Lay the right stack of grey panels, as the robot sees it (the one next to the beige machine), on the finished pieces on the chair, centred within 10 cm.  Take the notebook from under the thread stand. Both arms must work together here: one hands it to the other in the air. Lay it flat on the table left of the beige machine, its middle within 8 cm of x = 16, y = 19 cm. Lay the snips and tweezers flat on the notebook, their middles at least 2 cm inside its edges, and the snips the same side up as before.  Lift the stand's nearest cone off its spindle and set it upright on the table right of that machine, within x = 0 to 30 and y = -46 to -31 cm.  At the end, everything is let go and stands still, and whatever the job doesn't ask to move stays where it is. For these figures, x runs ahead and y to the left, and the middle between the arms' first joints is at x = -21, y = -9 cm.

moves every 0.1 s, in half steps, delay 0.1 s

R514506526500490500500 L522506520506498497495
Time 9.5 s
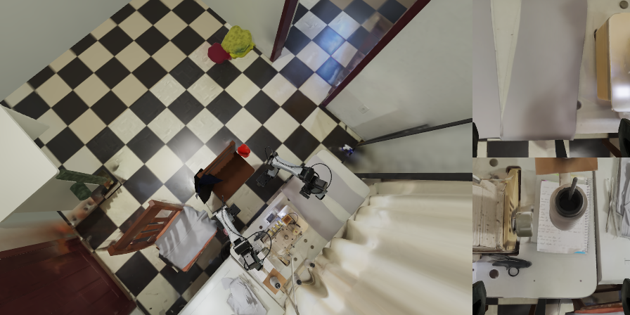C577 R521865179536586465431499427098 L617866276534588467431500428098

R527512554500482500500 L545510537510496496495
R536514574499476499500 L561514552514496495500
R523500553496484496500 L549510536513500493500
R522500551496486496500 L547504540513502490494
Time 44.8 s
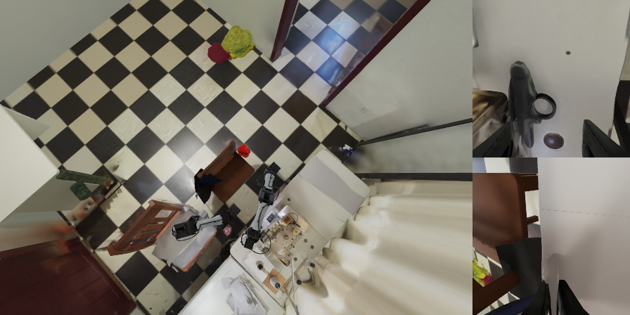C577 R417978236545576547446565446008 L526929202511598483432520570048

R521516522506506497492 L509508480
R519514520506506497492 L507506482
R519514520504506496492 L507506482
R521514519504506496492 L509508483
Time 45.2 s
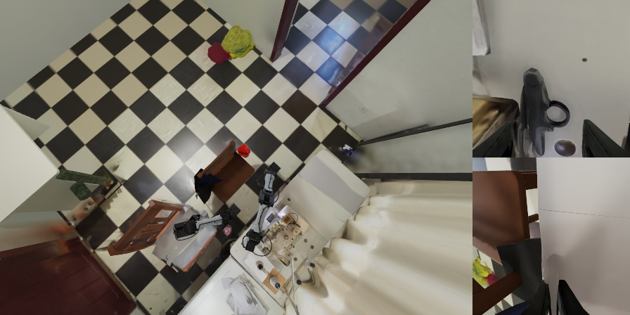C577 R418981238544576548445565448008 L527930199511598483432520571048

R522514520504506496492 L509508483
R520510517503506497492 L506506489
R515506513503506497492 L503504494
R515502510501506496492
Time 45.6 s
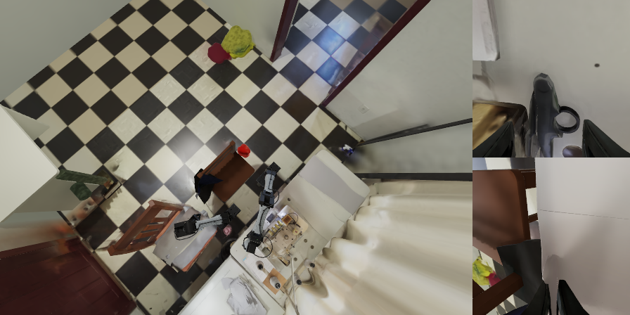C577 R419982239544575549444565449008 L528931197511598483432520571048

R513502507501504496492
R513502507501504496492
R511502509501506496492
R511502509501504496492
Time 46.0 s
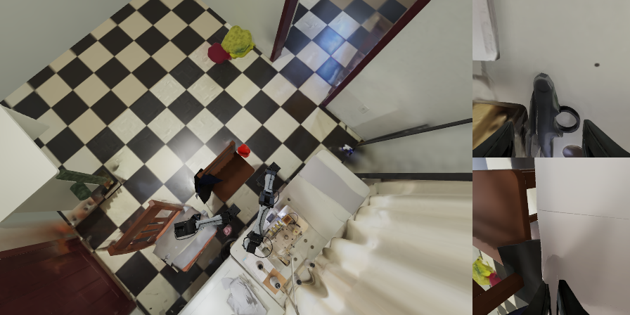C577 R419982240544575549444566449008 L528931197511598483433520571048

R510502504
R507500502
R504500501
R503498500
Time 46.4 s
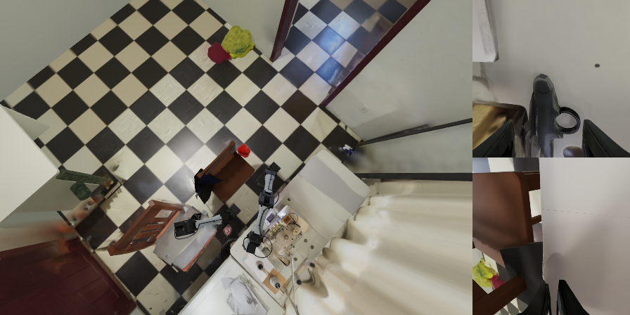C577 R420983241545574549444567450008 L528931197512598484433520571048

hold
hold
hold
hold
R500500500500500500527 L506522494502496493500
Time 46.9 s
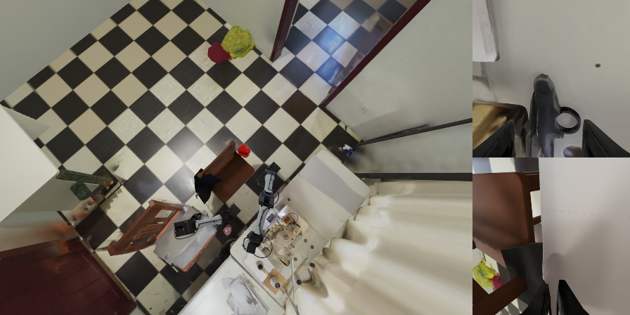C577 R421982241546574549445567451008 L529931197512598484433520571048

R500500500500500500527 L511542489503492486500
R500500500500500500518 L514552489504492485500
L516546493503492489500
R494476494 L511528495499494493500
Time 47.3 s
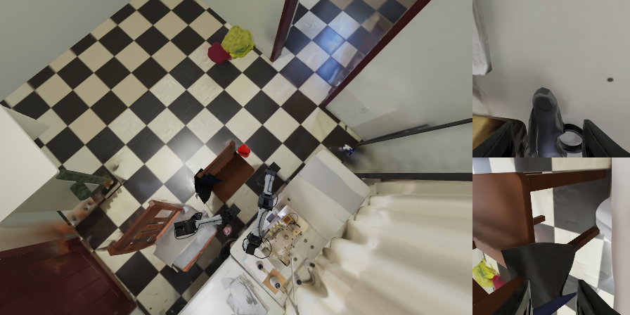C577 R421982241546574549445567451034 L529938195515598487433520571048

R490450490 L510516493496496496500
R479432484 L511520492496496496500
R464420477497500511500 L513530499500496494500
R450430457495510530500 L514530506503496494500
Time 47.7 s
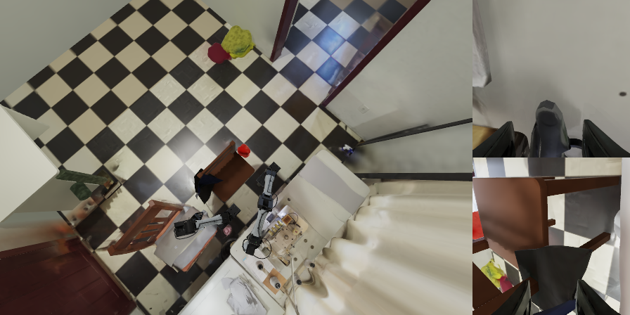C577 R423976241551570550449572452034 L530940194515598485432521571048

R443446435494518542500 L511526509503496494500
R446452419492526549496 L511518509503496494495
R453452412489532549500 L510516507501498496495
R458450407487536549495 L510516507501498496494
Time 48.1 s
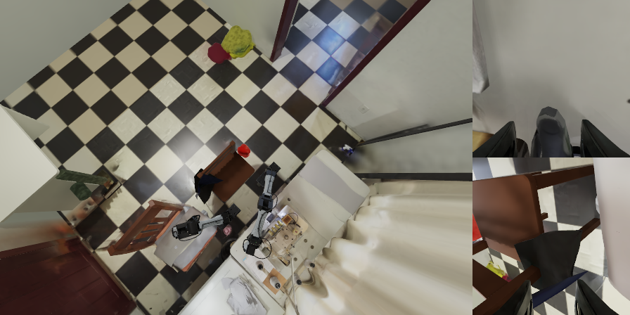C577 R417968235542577548435562457032 L530941193516598485432521570045

R462450406485538548500 L510516510503498494494
R468448403484540546500 L510512510503498494494
R472444402480542545500 L510512510503498494494
R480458425483532534500 L507510510503498494494
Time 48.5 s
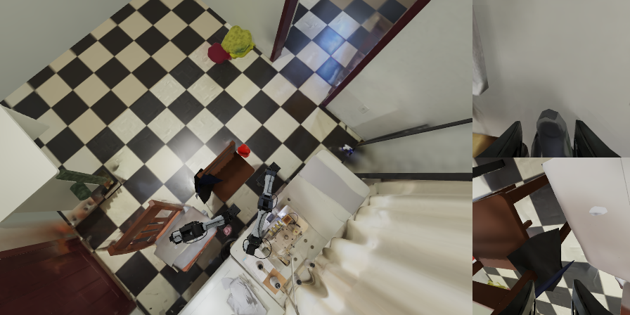C577 R413961223531587539417545467028 L530942193516598485432522570036

R483454425480532531495 L507510510503498494494
R486450419477532531495 L507510507501498496494
R487454426480526528500 L507510507503498497494
R486446419477528528500 L489508508503498497494
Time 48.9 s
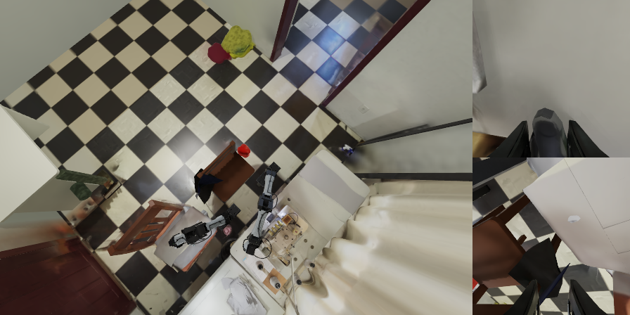C577 R411956214523592530407531478023 L531942194517598485432522570027

R491444414473530526500 L473508509503498497494
R493448421476526524500 L467506509501498499494
R498442415471526522495 L457506505500500500494
R504442410470528518495 L446504505501502501495
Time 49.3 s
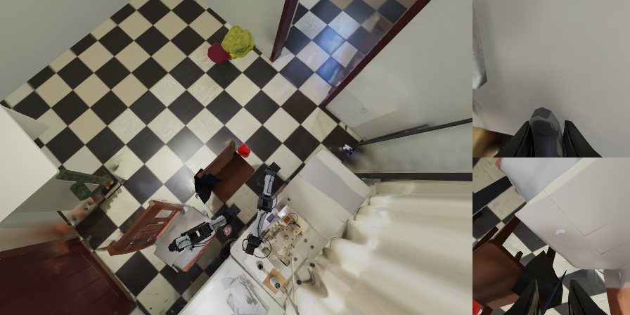C577 R411950205516596521403519488022 L531942194520597485431525568023

R507438404467528518500 L438504505501502504495
R513434398466526516500 L432504505501502507507
R519432398466524514500 L431504506500502508500
R521432398464522509500 L432506505500502508500
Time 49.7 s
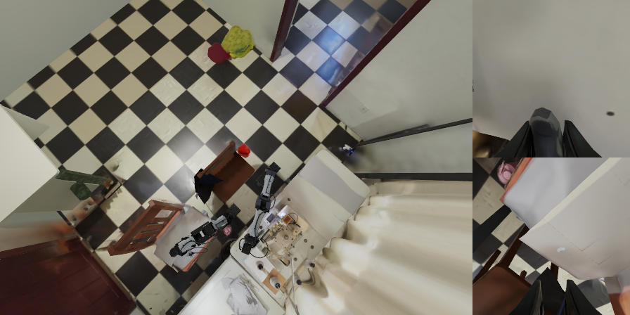C577 R413943194511599510401512498019 L526942195523596485432526568023

R514444417469516508500 L442506506501502510500
R518442415469514505495 L452506505503502509500
R524438410469510502495 L462506504503502509500
R531430397466510502500 L463506502501502510500
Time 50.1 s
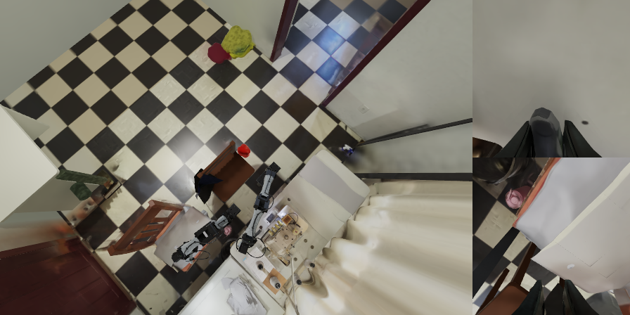C577 R417939185511599501401511505015 L523942195523596485432527568023

R521434413469508502500 L465506504503504509500
R527432413470506501500 L466506505503504509522
R534432411470502498500 L469506505503504509522
R547430402468500495500 L476510507504502507511
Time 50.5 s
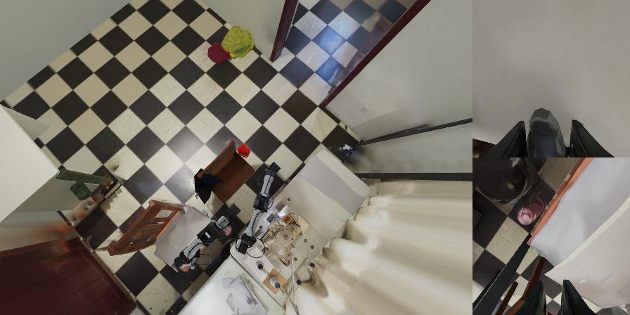C577 R423935176513599493401513507014 L521941195522596485432526568038

R535434416472500497500 L484512507503502506500
R539436420472498494495 L491512506
R548436417473494493495 L494512506
R559436409473490490500 L496512507
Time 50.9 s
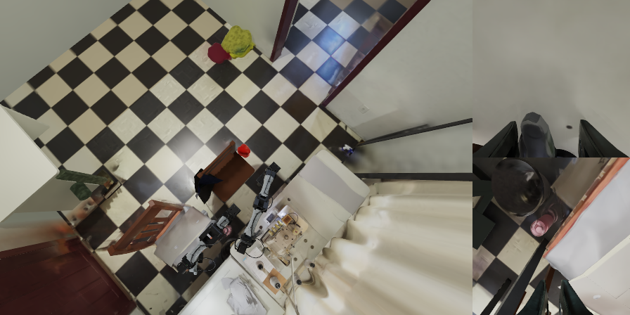C577 R430931167518598488402518506010 L519941195520597485432525569043

R546442422475492491500 L496512507
R551448426478490488500 L496500510
R562454429480488486500 L494488514
R575458419480482483500 L493476515
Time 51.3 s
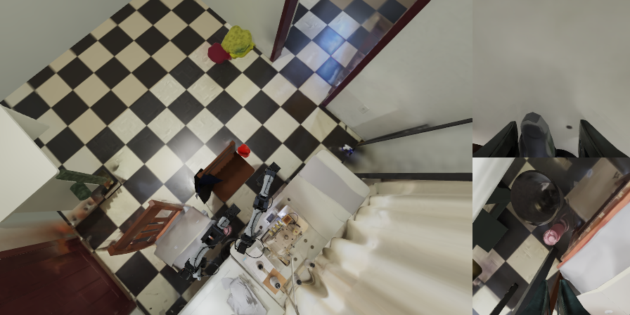C577 R438926159523596484403524500009 L519941195520597485432525569043

R562466432482486484500 L493474515
R563470436486486483500 L501468518504502507500
R570468437488484481500 L515462519504504510500
R583466431486480480500 L528456523504504513500
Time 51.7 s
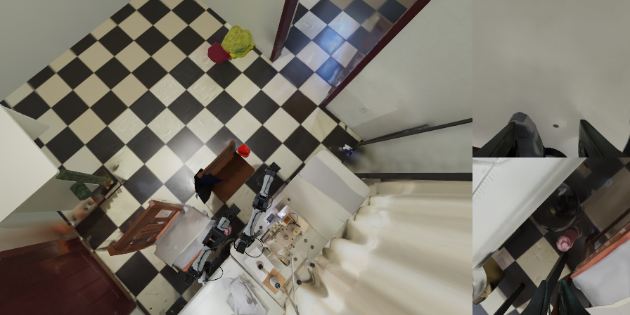C577 R448924152532594485405531492009 L517941197518597487432522570043

R567470440486484483500 L529456519503504511500
R569468444485486481500 L542454515501504513506
R576468446486484480500 L554452515500506514506
R589466445488482479500 L562450518501506516500
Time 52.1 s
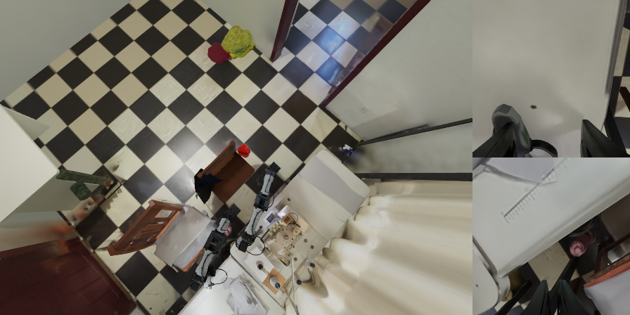C577 R458923146540591488409538483009 L518941202511599493432512572047

R577468450488484481500 L558450511498506513500
R567468457489488483495 L552450505496506510500
R559468463489490483495 L545450504494506508500
R556470463490490484496 L545450504493506507500
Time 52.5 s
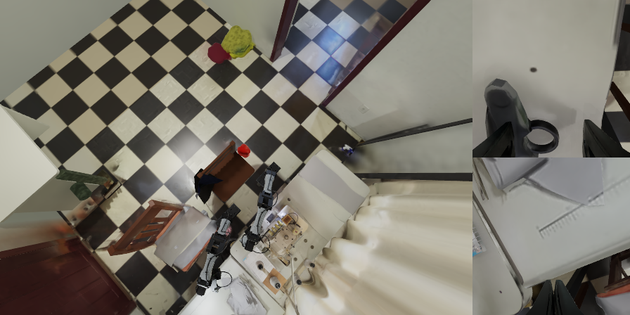C577 R468921143547588492413544476002 L523940206503600499432502574049

R553472465489492486500 L544450499491504506500
R546472467487492487500 L542450498490504504500
R540472469489494489500 L538450496490504504500
R536474471489494489507 L538450496489504503500
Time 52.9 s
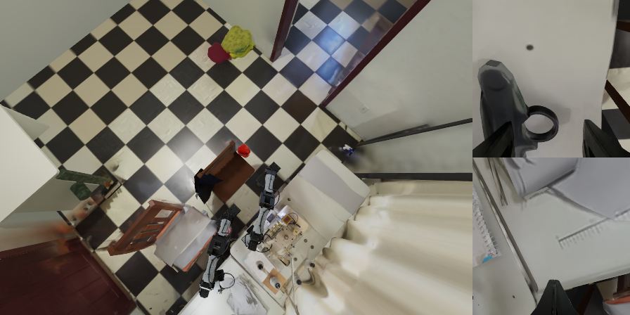C577 R474921141551586494416548473000 L526940208498600502434497575049

R536474474489494489500 L537450495489502503500
R536474474490494490500 L538450494489502500500
R537474472490494490500 L538450494489502500500
R532474472490496490500 L537450492489502500500
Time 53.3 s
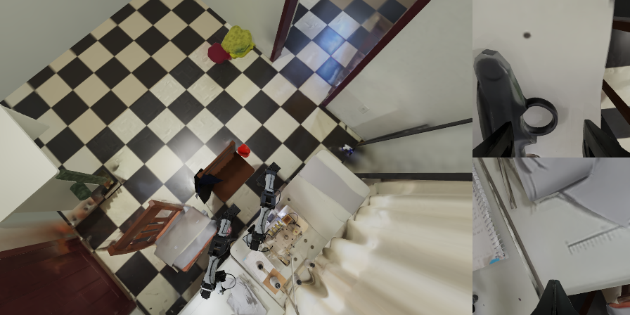C577 R477920140553585496418550472000 L527940209495600503434494575049

R526476475489498491500 L534450492487500498500
R519476476489498491500 L533450491486500497500
R517476478489498491500 L533450491487500496500
R517476478487498493500 L531450489486500497500
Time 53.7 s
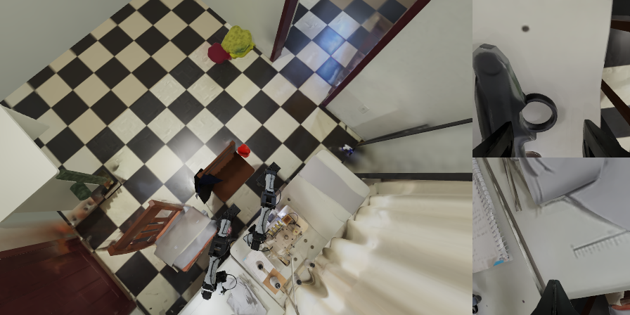C577 R478920140554584496419551471000 L528940210494600504435493575049

R517476478489498494500 L530450488486500497500
R514480480490498496500 L526452486486500497500
R510484487493498496500 L517460486487500496500
R504492493 L509476492493502496500
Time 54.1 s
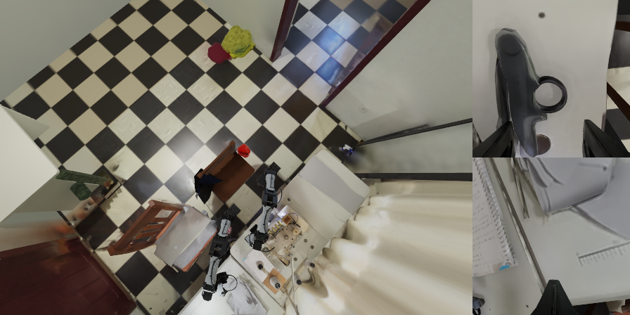C577 R480918138556583494420552469000 L531935209494600500434496575049

R501496496 L506494497
hold
hold
hold
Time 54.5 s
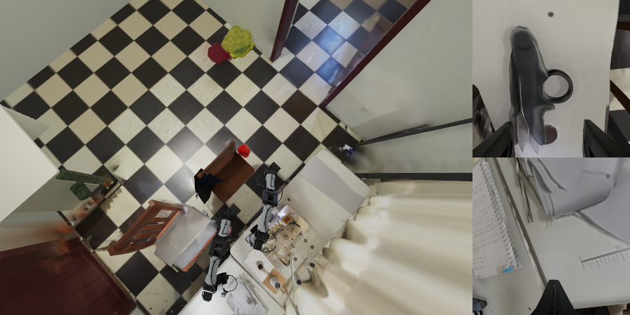C577 R481917137557582493421552469000 L532933208496600498435499576049

hold
R499502501500500500505 L518506505499500484500
L538510510499502467500
L546524513499502465500
L548532512499502465500
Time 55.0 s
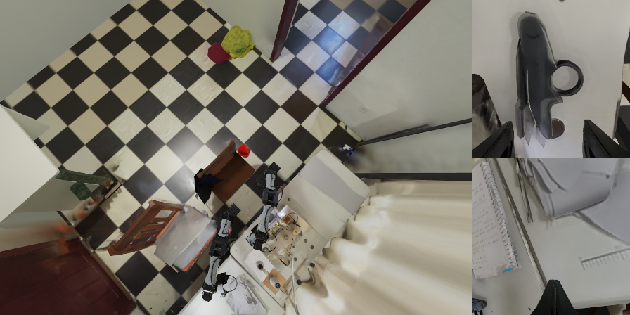C577 R481917137557582493421552468000 L535935209503600498435504576049

L531536506498502477500
L517536503499504487500
L508536503502502493500
L506538506
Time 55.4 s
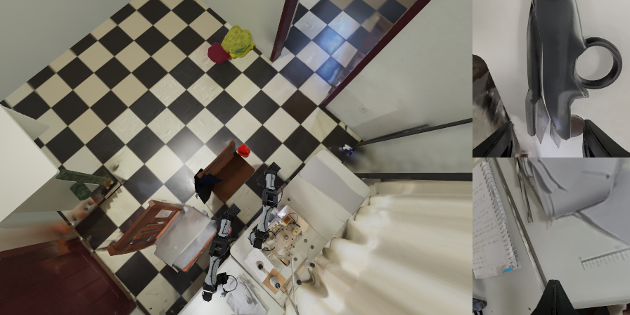C577 R481917137557582493421552468000 L540939209514599496436512576049

L503534506
L501532510506502497500
L500528508506502497495
L498526510506502497495
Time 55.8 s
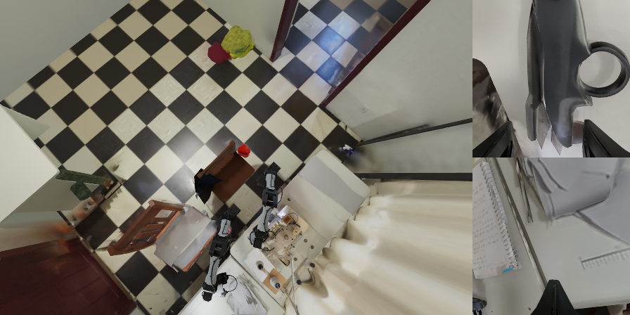C577 R481917137557582493421552468000 L540940209514599495437513576048

L498526510506502497490
L498526510506502497490
L500524508506500497490
L501520507504500499490
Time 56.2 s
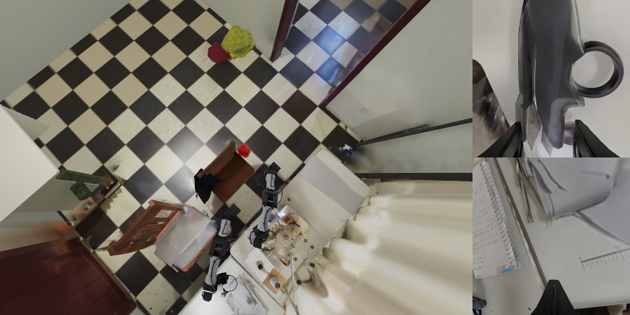C577 R481917137557582493421552468000 L541941209515599495437513577035

L500516506504500499490
L500516506504500499490
L500512506503500500490
L499512504504500501490
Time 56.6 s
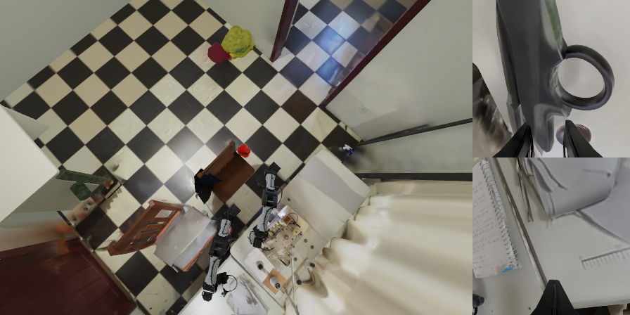C577 R481917137557582493421552468000 L541942209516599495438514577023

L500514506504500501490
L499514504504500501495
L499512504503500500495
L499512504503500500495
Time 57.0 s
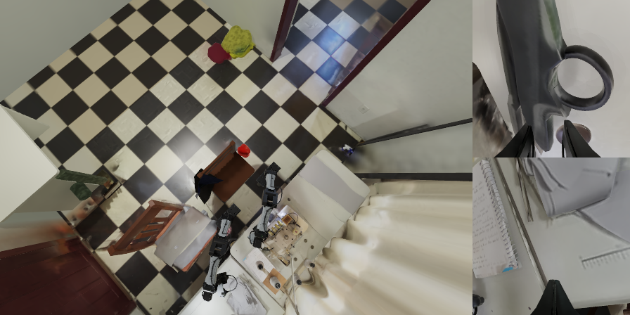C577 R481917137557582493421552469000 L541942209516599495438514577022

L501512504503500500505
L501512504
L501512504
L501512504
L501512504
L497490506
L493466507
L487442521
L478420524
L474420508490500504500
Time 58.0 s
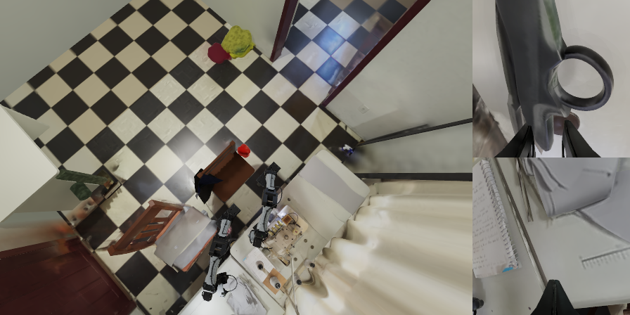C577 R481917137557582493421552469000 L541942214518598502438510578022

L473402518484498504500
L476388529482496507500
L475380546482496507500
L480402531483496505500
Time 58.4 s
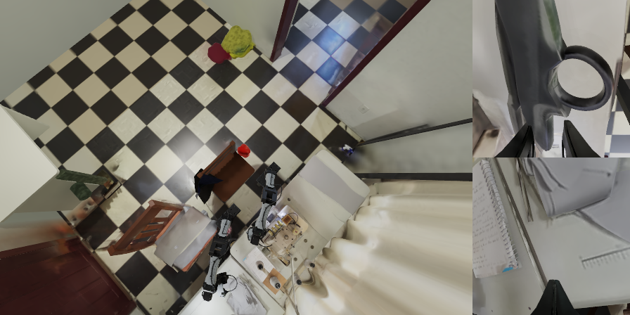C577 R481917137557582493421552469000 L538935219518598503440509579022

L490412538486494505500
L502420551489492505500
L508416562489494505500
L516410560484494507500
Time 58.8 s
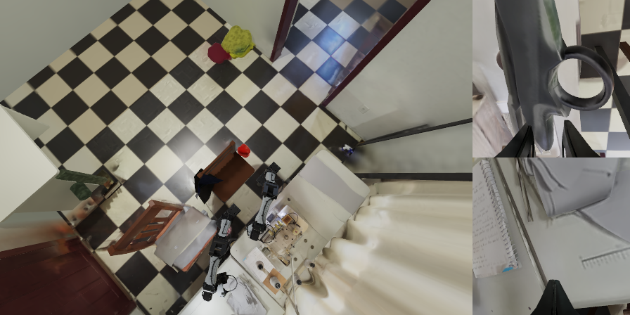C577 R481917137557582493421552469000 L538928228518598503439509579022

L523414561484494507500
L532422567487494504500
L539430566489492505500
L549436564489492505500
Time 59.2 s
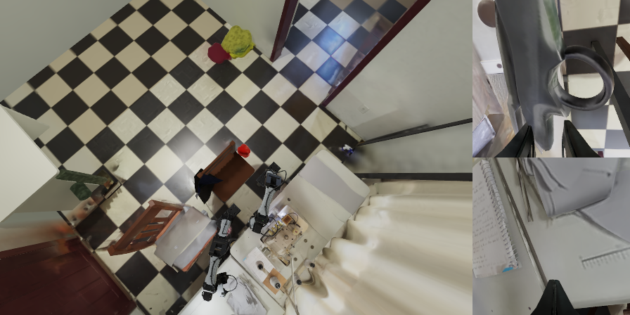C577 R481917137557582493421552469000 L542919239518598501438510578022

L553438563489492505500
L535448544489496505500
L536452540487498504500
L546456547490498504500
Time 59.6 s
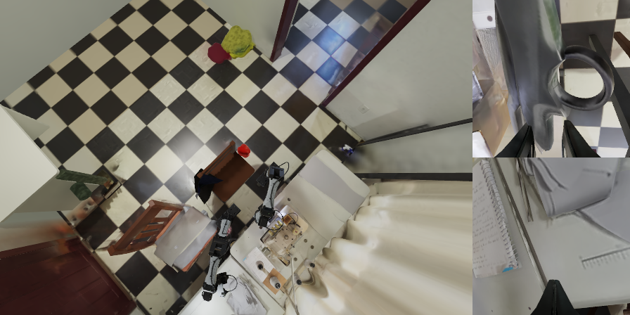C577 R481917137557582493421552469000 L550914248517598500435511575022

L559454557491498503500
L563454556490500504500
L566460553489502503500
L566466553491502503500
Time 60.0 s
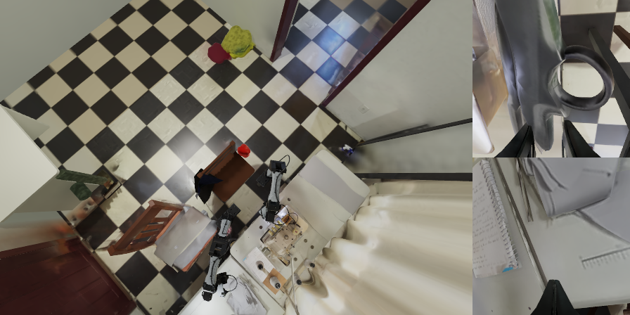C577 R481917137557582493421552469000 L560911256517599501432511573022

L567470552491504503500
L570474549491504503500
L570476549491506503500
L543478533491508503500
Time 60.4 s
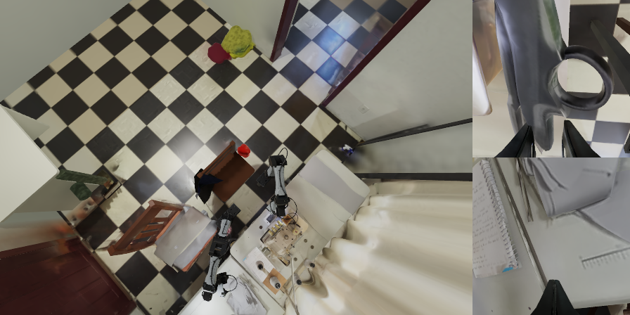C577 R481917137557582493421552469000 L573910264517599501430511570022

L542480532491510503500
L550482535491508503500
L564480543491504503500
L542478529490508501500
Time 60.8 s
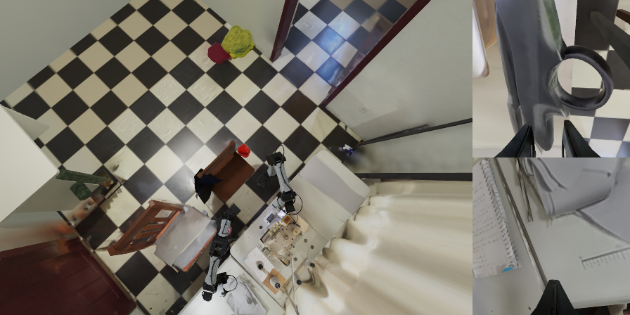C577 R481917137557582493421552469000 L583909271515599503429509570022

L544482522489510500500
L553484521489508500500
L565484526490506498500
L569488519490508498500
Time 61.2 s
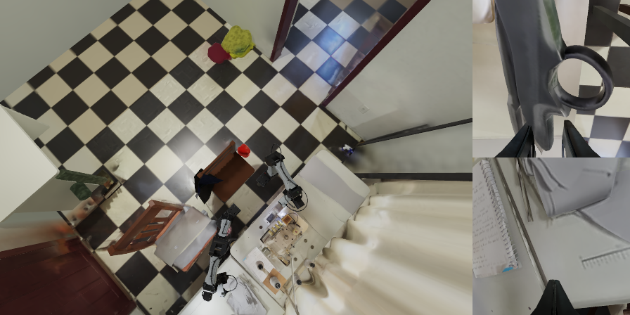C577 R481917137557582493421552469000 L593909276514599502428509568022

L573492510490508498500
L568492501490508498500
L571488490490508498500
L580482479487508496500
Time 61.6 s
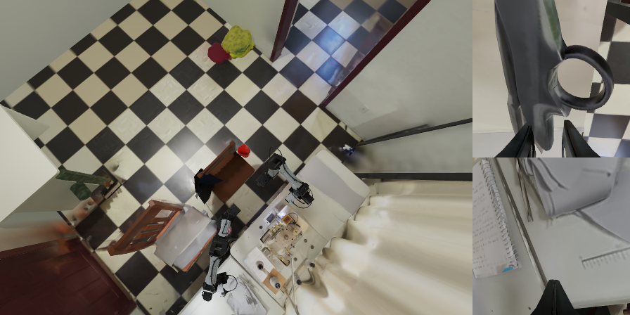C577 R481917137557582493421552469000 L604913280511599504427506568022

L578480474487506493500
R528506492501500499500 L575482469487506493500
R557510484504498496500 L574484462487504493500
R582516479507498493500 L578486457486502491500
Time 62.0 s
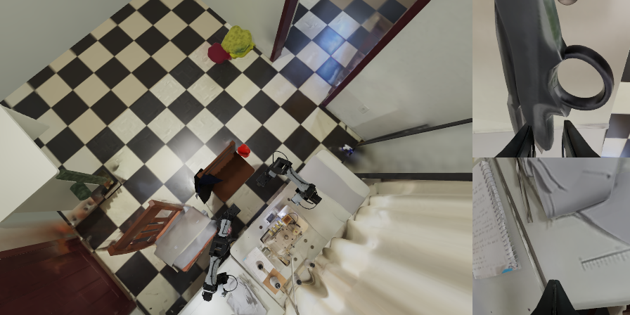C577 R482918137557582493421552468000 L616916278510599503428505569022

R567514483509502492500 L557480467487502493500
R564520480510504490500 L559480463487500493500
R567522477511506492500 L569482453486500491500
R580524473513506490500 L580488445487498490500
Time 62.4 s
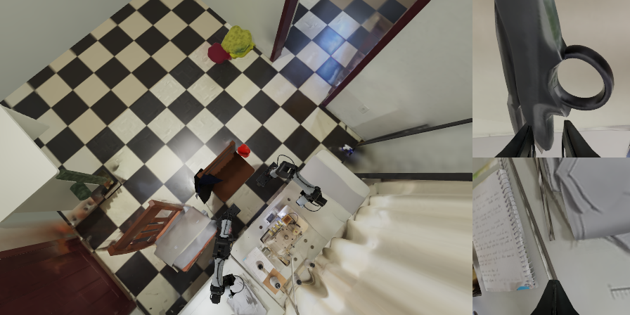C577 R493919134559581495423554466000 L625920273510599503428505569022

R567516480510504490500 L559484460489498491500
R564512474509504492500 L560480458489498491500
R568510467506506492500 L570480454489498491500
R583514462507504490500 L581486446489496491500
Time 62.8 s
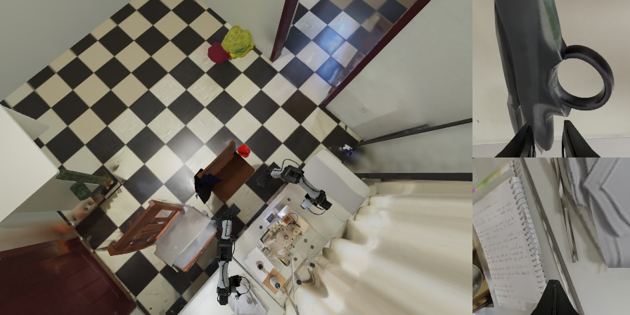C577 R504922132562579499425558469000 L634924267511599503428506569022

R567512474509504492500 L560484461490498493500
R565512473507504490500 L561482460489498491500
R570512469507506490500 L573478454489496491500
R584514463507504490500 L583484448489496491500
